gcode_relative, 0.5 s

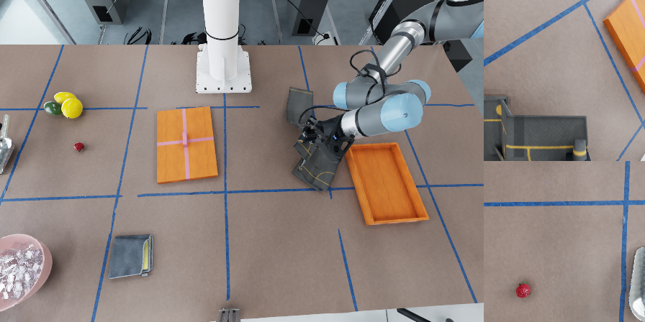R 438 -711 219, -5 12 -99, -2 -99 -12, 88. L 476 260 183, -31 -41 -86, -52 -68 51, 12. Camera 848 4 825, -42 6 -91, 5 100 4

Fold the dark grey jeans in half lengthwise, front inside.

T2 G91 G1 X52.2 Y67.1 Z-52.7 A-8.7 B6.8 C-0.6 S0.0
